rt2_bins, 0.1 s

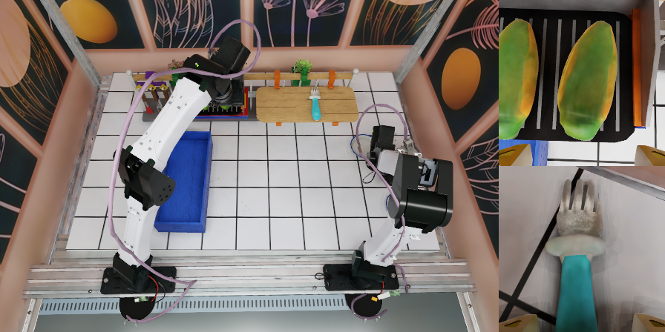R 326 -464 20, 26 -60 -76, -92 -40 0, 48. L 441 64 252, 55 0 -84, 1 -100 1, 48. Camera -164 1 945, 48 0 -88, -1 -100 0

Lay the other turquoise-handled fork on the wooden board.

0 128 128 127 128 129 128 125 128 128 128 128 128 128 121
